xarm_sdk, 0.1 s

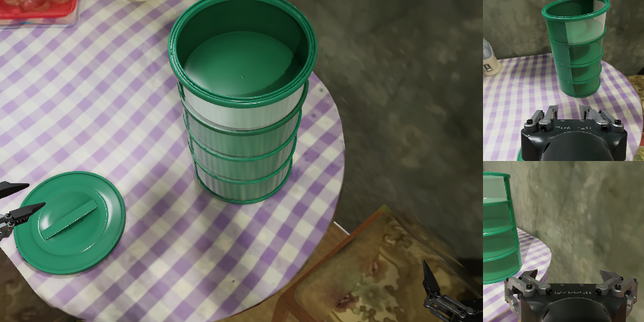R 418 -212 206, 94 17 -29, 16 -99 -3, 102. L 417 421 329, 64 -46 -62, -66 -74 -13, 36. Camera 155 104 963, 47 4 -88, 8 -100 0
right.set_servo_cartesian([417.8, -212.1, 205.7, -174.6, -73.0, 4.3])
right.set_gripper_position(850)
left.set_servo_cartesian([417.5, 420.7, 328.7, -167.9, -50.9, -51.2])
left.set_gripper_position(302)

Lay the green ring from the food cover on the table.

left.set_servo_cartesian([429.0, 378.1, 363.1, -163.0, -40.9, -63.2])
left.set_gripper_position(290)
